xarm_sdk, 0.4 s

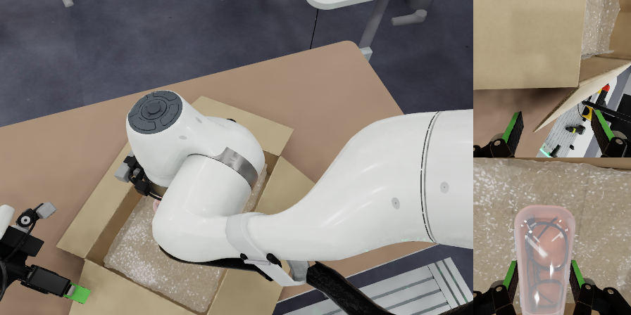R 425 7 66, 0 0 -100, 76 -65 0, 63. L 331 237 69, -43 -60 -68, -39 -55 74, 85. Camera 149 -4 763, 47 -14 -87, -29 -96 0
right.set_servo_cartesian([425.4, 6.9, 66.3, -180.0, 0.3, 49.5])
right.set_gripper_position(629)
left.set_servo_cartesian([330.8, 237.3, 69.3, 132.6, 0.1, -35.6])
left.set_gripper_position(850)

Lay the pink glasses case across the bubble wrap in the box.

right.set_servo_cartesian([426.8, 8.4, 34.9, -180.1, 0.0, 49.4])
right.set_gripper_position(229)
left.set_servo_cartesian([330.7, 237.1, 69.3, 132.5, 0.0, -35.6])
